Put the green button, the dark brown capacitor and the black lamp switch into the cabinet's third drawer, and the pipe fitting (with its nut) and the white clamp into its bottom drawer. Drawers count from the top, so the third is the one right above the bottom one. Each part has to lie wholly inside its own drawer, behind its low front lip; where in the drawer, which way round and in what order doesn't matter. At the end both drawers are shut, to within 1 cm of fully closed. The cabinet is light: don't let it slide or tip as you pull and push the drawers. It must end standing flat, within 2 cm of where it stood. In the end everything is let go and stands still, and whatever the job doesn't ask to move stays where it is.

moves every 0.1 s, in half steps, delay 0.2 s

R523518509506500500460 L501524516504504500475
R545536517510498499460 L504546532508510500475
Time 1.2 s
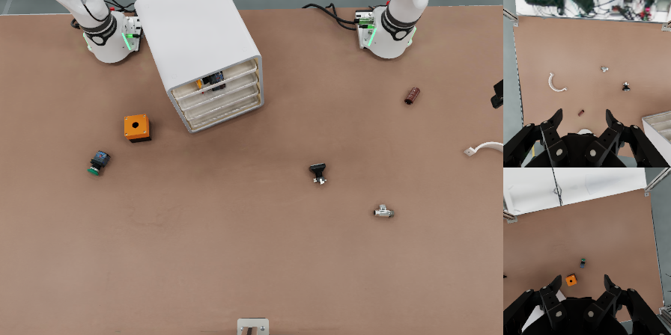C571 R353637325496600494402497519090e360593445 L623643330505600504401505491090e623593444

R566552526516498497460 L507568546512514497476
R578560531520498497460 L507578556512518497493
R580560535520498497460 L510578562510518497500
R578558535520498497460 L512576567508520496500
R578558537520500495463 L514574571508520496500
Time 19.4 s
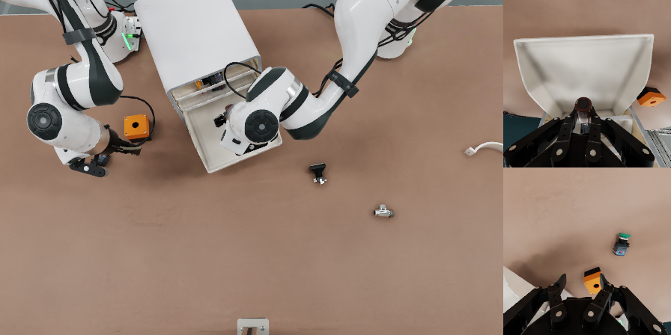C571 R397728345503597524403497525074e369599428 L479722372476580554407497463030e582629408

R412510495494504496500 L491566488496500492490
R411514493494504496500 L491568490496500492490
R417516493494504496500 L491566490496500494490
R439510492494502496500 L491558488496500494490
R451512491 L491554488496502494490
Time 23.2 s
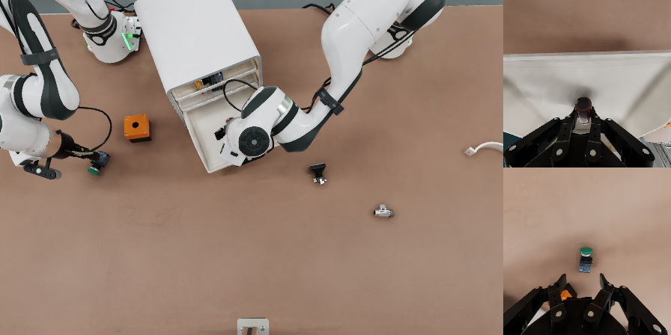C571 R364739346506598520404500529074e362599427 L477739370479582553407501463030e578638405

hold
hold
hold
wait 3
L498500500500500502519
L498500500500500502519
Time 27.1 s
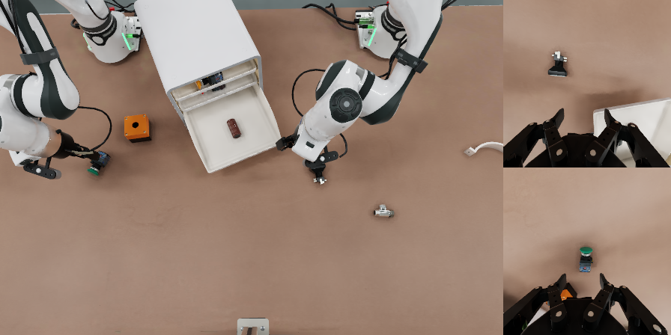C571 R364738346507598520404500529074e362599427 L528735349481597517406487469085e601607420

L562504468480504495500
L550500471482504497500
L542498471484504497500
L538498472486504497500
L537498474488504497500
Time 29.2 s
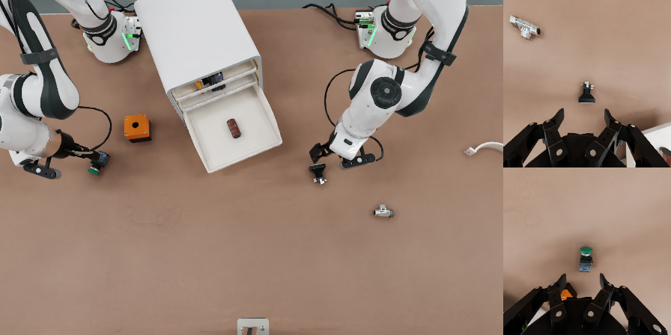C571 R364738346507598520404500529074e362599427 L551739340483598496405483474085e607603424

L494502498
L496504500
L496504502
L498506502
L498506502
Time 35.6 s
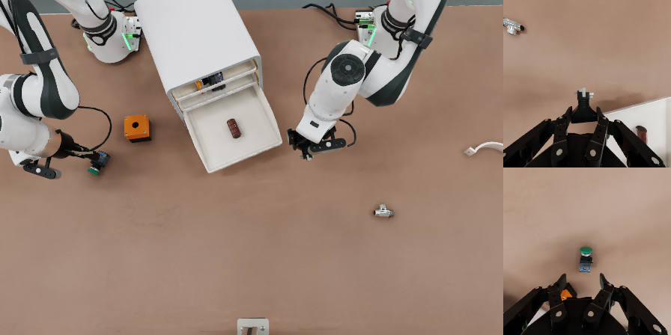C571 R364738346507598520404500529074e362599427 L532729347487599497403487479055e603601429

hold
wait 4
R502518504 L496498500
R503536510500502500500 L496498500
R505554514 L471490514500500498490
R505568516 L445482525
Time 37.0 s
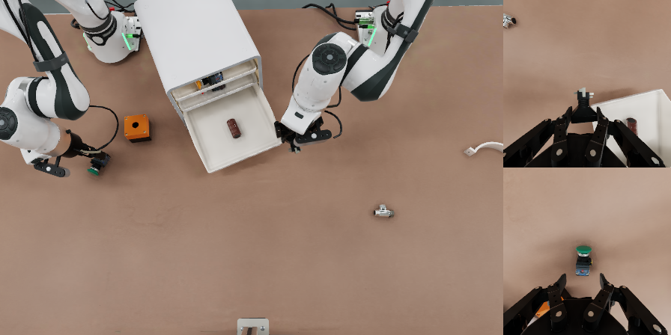C571 R364748350505598519404500530074e362601424 L522726352488599497403488479054e600601430

R508552502 L414478539502500496490
R508546500 L414478539
R508534498 L412488541502500494490
R506526496 L410496541
R506518496 L426504532
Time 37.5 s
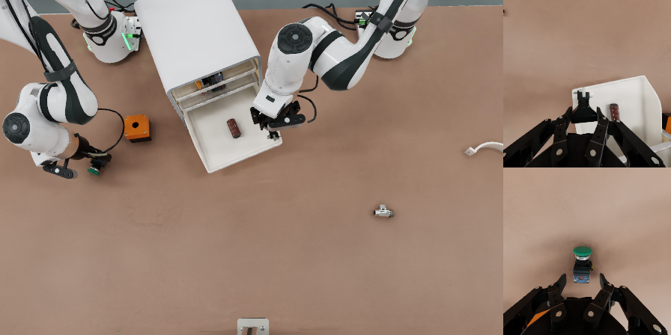C571 R365756351505598519405499530074e363604419 L506721361490599498403489479054e596602431

R506514494 L449530519
R506514494 L472554508
R506514494 L488566501
R504514494 L490568497
R502512494502502500460 L490562495
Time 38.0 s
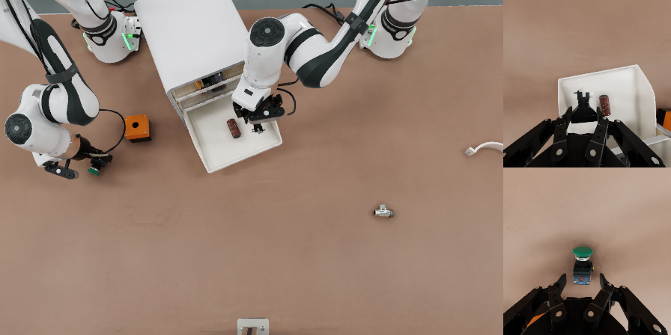C571 R365758352506598519405500531074e363604418 L496724366492600499402492479054e590606429

R502508492502500500460 L490556495
R502502492500500500460 L492552494
R502498492500500500460 L492550496
R502498496500500500460 L492536498
R500498500502500500461 L492520498
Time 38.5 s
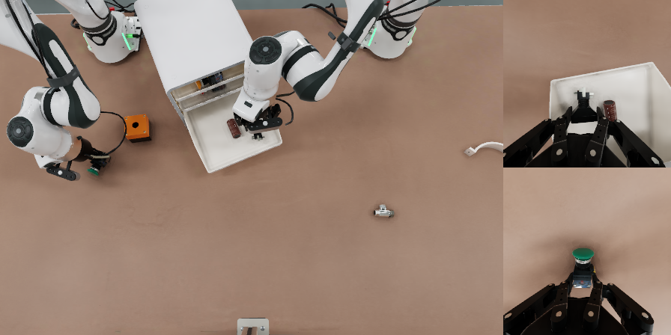C571 R365759351506598520405500531041e363606417 L496735366492600500402492479054e587610425

R500498502502500500461 L494508498
R500498502502500500461 L494500498
R500478502 L494498498
R500458502 L494498498
R512432503500496500490 L496498498
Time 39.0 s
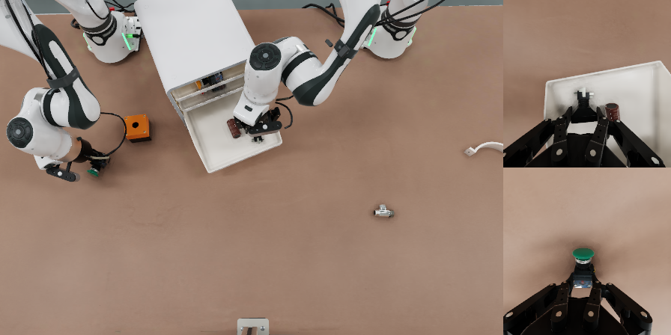C571 R365759350506598520405500531039e363606417 L496739366492600500403492479054e586612423

R522408505500490500490
R525404511500488500490
R535400516500482502490
R539404520500478504490
R541412520498476506490
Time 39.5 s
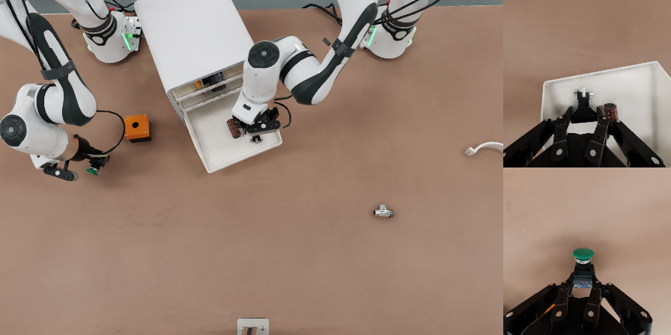C571 R369750349508598520404502528039e364603421 L495739366492600498403491479054e585612424

R529432518498480506490
R521440517498482506490
R511448517500484506490
R507452516500484506490
R505454514500486506490
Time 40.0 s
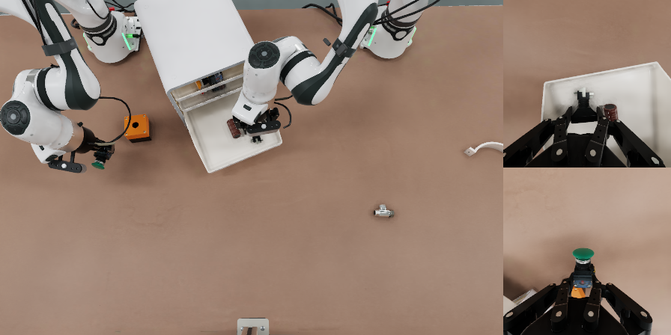C571 R378738350507598521402503518039e365598429 L495739365492600498403491479054e585612424

R503458512498488508490
R501462512498490508490 L502500504
R499466512498490508490 L502502504
R499468512500492506490 L502502504
R497468512500492506490 L502502504
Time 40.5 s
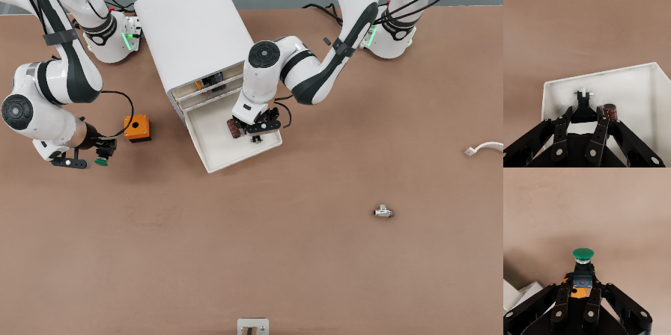C571 R382733350505598521401503512039e365597433 L495739365491600498403491479054e585612424

R497468510500492506490 L502500504
R493472510498492508490
R491478511498494508490
R487480511498496508490
R485482511498496508490
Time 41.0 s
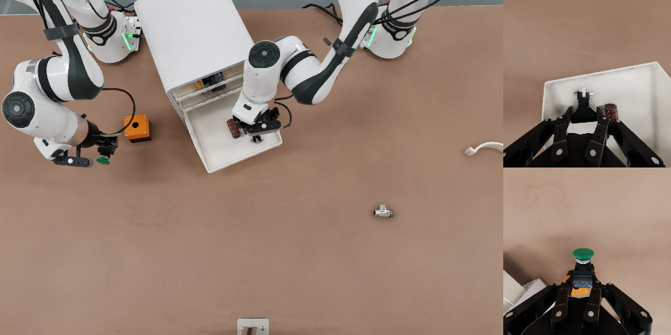C571 R384730351505598521400503509039e366596434 L495739366492600498403491479054e585612424

R485484511498496508490
R485484511498496506490
R489484511
R493490510
R495496510
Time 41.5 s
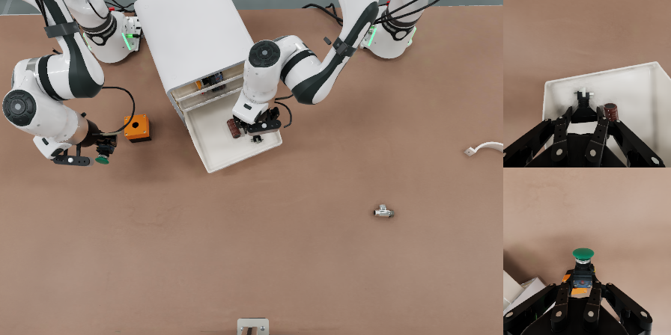C571 R383729351503598521400502507039e366596434 L495739366492600498403491479054e585611424

R496502508
R496504506
R498504502
R498504498
R500502496
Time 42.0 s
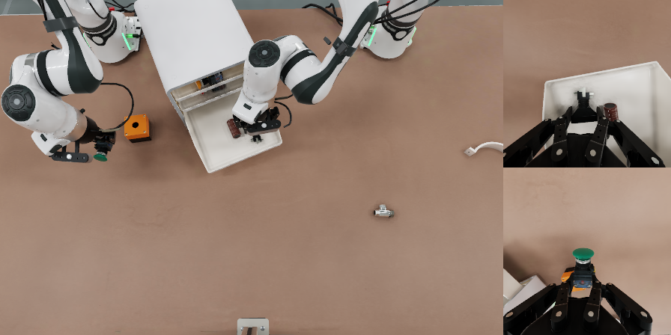C571 R383727352502598521400500506039e365595437 L495739366492600498403491480054e585611424

R500502494
R500502494
R500502494
R502502496
R502502496
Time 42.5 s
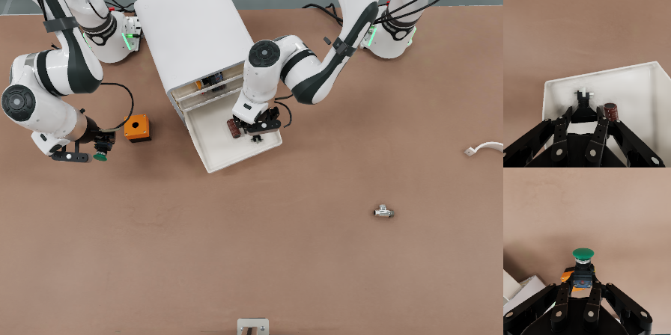C571 R382728353502598521400500507039e365595437 L495739366492600498403491479054e585611424

hold
hold
hold
hold
L500502500500498500518
L500502500500498500518
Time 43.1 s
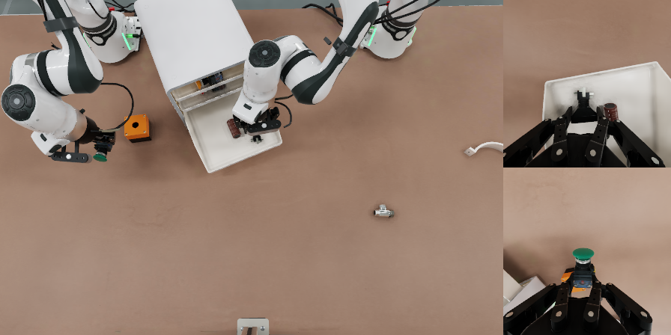C571 R382728352502598520400500507039e365595437 L495739366492600498403491479054e585611424

L500502500500500500518
L498500500500500500514
hold
hold
hold
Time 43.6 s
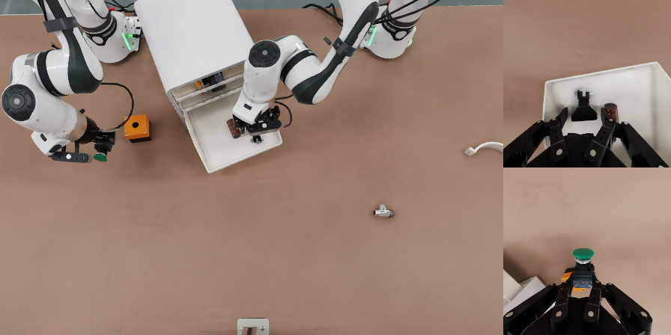C571 R382728352502598521400500507039e365595437 L495739366492600498403491479072e585611424

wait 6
R528492500502496500490
R558484503502492500490
R574478502500490500490
R588470501502488500490 L500490500
R592464501502486500490 L500480500
R594460500502486500490 L500470500
R592460503504486502490 L504442502
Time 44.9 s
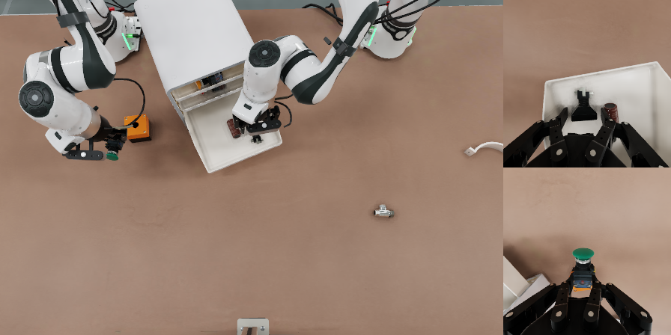C571 R392726353501598520400500501039e367595437 L495739366492600498403491479072e585611425

R590460503504486502490 L510420503
R588462503506486502490 L514402503
R566472500506488502490 L514418503
R568478498506488502490 L541438510502502498518
R576480498504486502490 L563460516504502498518
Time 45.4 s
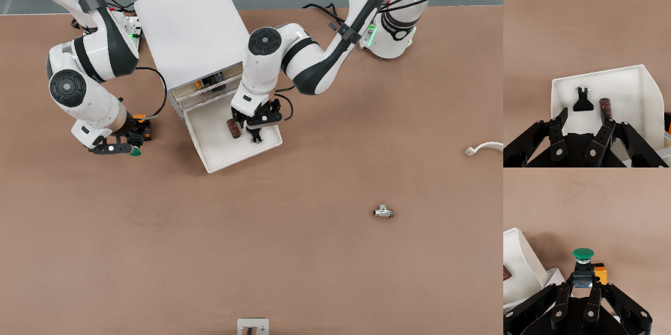C571 R410721354499598519400501492039e371595438 L495728366491600497403491478072e588607428

R588480499504486504490 L586472523506502498517
R596480500504484504490 L602482530
R600482498506484504490 L610486534
R598484496506484504490 L612488535
R598490494506484504490 L610488536
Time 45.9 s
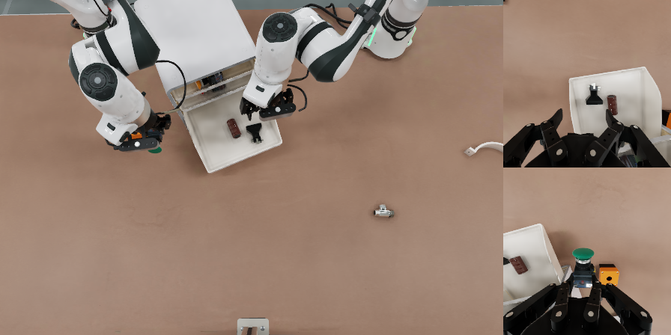C571 R425718355498598518401501484039e374597436 L505721368492600499403492477090e595601434

R598494494504484504490 L606490534
R598496496504484504490 L604490532500504504500
R600496498504484504490 L604490532
R600496498506484504490 L606490528
R600496496506484504490 L606490526
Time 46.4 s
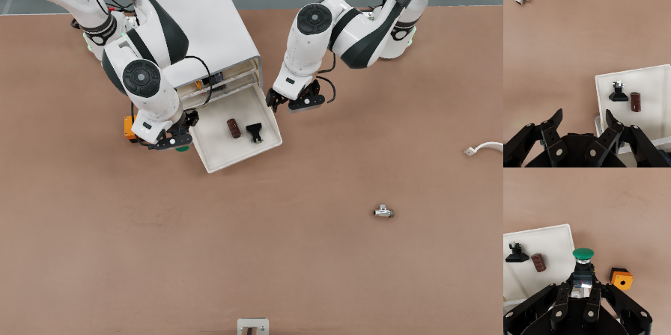C571 R443718356496598518404501474039e380601430 L524719374494600502403494477090e605595444

R592506495504486504490 L606490526496502502500
R584514493504488502490 L604488526
R576520494504488502490 L602488526
R552528493504492504490 L602486524498502504500
R532534492504496504490 L604486524
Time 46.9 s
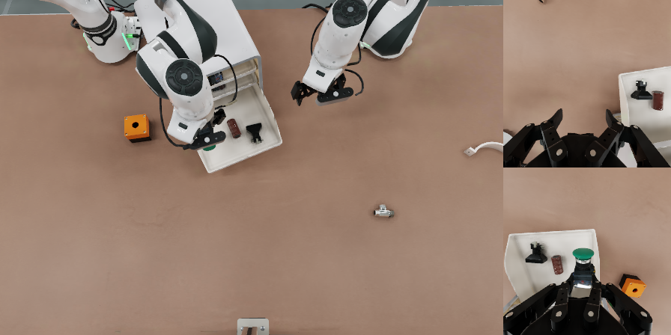C571 R459719356494598518406500466039e387606425 L540719379494600503403495476090e613592454

R516538493 L600486524
R510526493 L575488520
R510528491 L545488515
R510532491 L523490509
R510524491 L510492503
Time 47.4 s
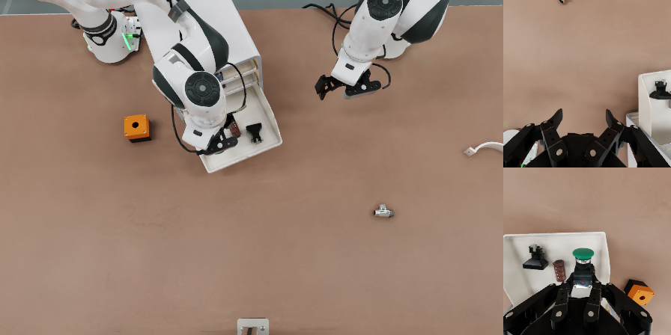C571 R464728357492598519407500463039e392611420 L558718384494600503403495475090e621590465

R508526492 L506494500
R508526494 L506494498
R508524494 L506494498
R506518494 L506494498
R506514496 L506494498
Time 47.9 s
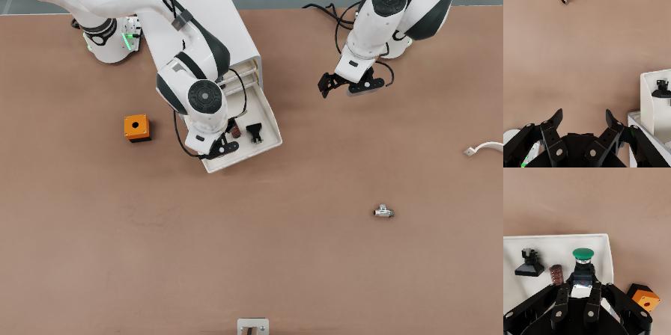C571 R465734356492598520407500463039e393614418 L559718385493600502403494476090e622591468

R506512496 L504494500
R506514496 L502496500
R504514496
R504516496
R504512496
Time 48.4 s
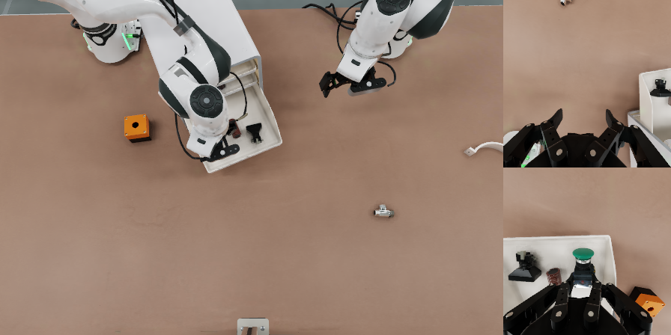C571 R465737356492598520407500463039e394615417 L560717384492600502403493477090e623591469

R504508496
R504502496
R504498496
R504496496
R504496496
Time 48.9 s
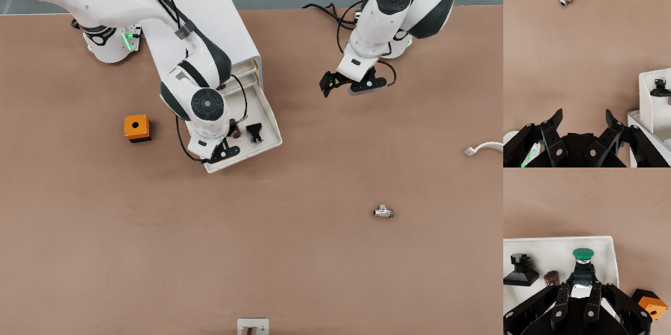C571 R465740356492598520407500463039e394616416 L560717384492600502403493477090e623591469

R504496496
R504496498
R504496498
R504496500
R502498500
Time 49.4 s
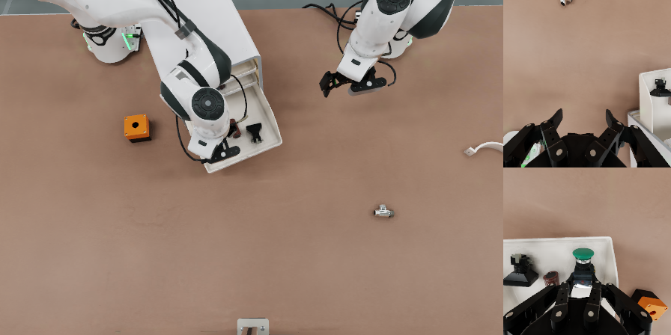C571 R465740356492598519407500463039e394616416 L560717384492600502403493477090e623591469

hold
hold
hold
hold
R498500500502500500519 L528506492500508498460
R498500500502500500519 L557510487500518498460
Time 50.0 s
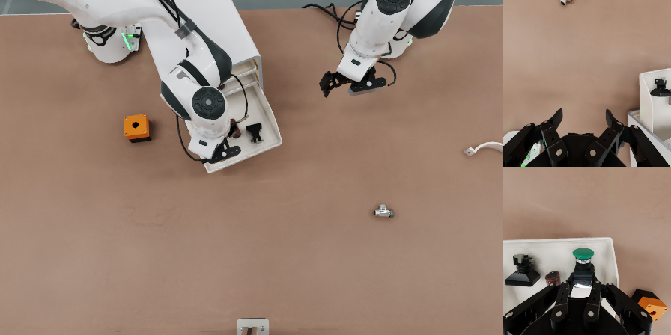C571 R466739356492598519407500463039e394616416 L560717384493600502403493477090e623591469

R498500500502500500519 L583516481498524498460
R498500502502500500514 L599518478498528498470
L603516478496528496487
L605512478494530496493
L603510480492530494500
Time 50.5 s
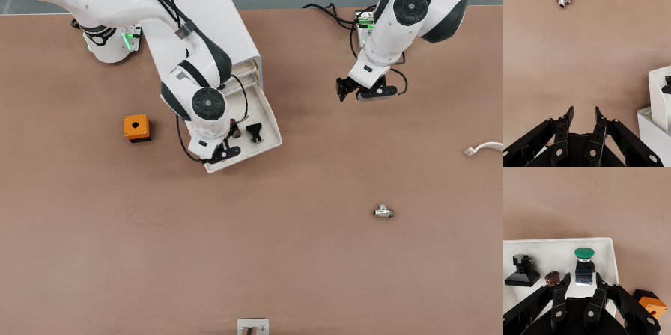C571 R466739355492598519407500463058e394616416 L570719382492600505401493488046e624591468

L601510480492532496500
R500488500 L601510480492532496500
R500474500 L601512480490532497500
R500462500 L601512478490530495500
R502438496500500500460 L599514478490530495500
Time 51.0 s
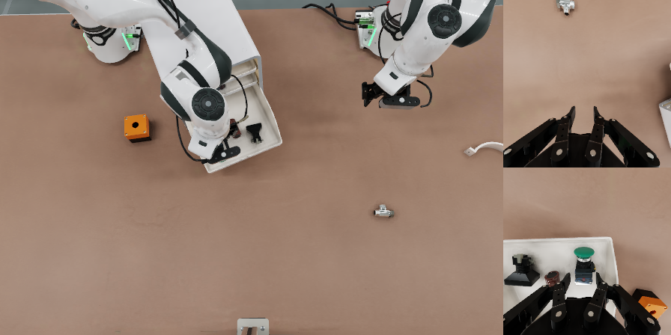C571 R466739356492598520407500463058e394616415 L588722378493600506400493507042e627591468

R500416492500500500460 L599514476490530497500
R499398490500500500460 L599514476490532497500
R498418494500500498460 L571512482492524496500
R501446490502512498474 L571514480492522494500
R503474486504522498482 L575516478492526494500
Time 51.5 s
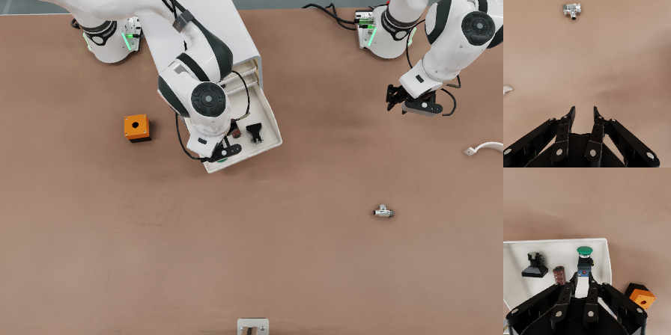C571 R466730353491598520407499463027e393615416 L605724374494600505403493523042e629591468

R509490481508532498494 L587520473492530494500
R514502471510536497500 L598524470494530494500
R520512463512538495500 L602528470494530492500
R523518455512540495500 L604528466496530492500
R525522452510540497500 L604526462495532490500
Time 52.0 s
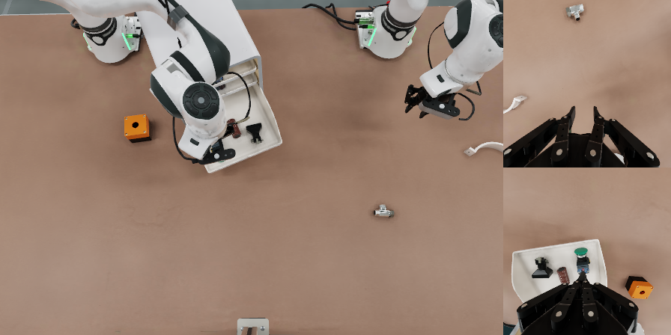C571 R466723349494597522403499476001e392616415 L620726372493600504408493539042e631591467

R527522450510540497500 L606526460495532490500
R529520452510538497500 L606526458495532490500
R531520452510538495500 L606526460495532490500
R531518450510538495500 L608526460497532490500
R529518450510540497500 L606526462497532490500
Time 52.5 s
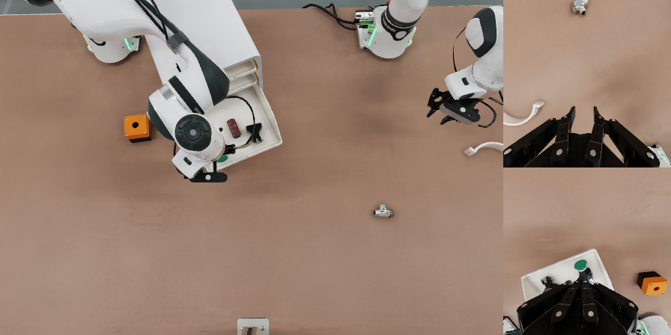C571 R468727340500596528400500500001e394624408 L638729368494600502417494555042e632591461

R529518450510540497500 L606526460497532490500
R529520452510538497500 L606528460498530492500
R529522454510538495500 L604528460498530492500
R526528466510528495500 L604528460498530492500
R523532477512520493500 L604528460498530492500
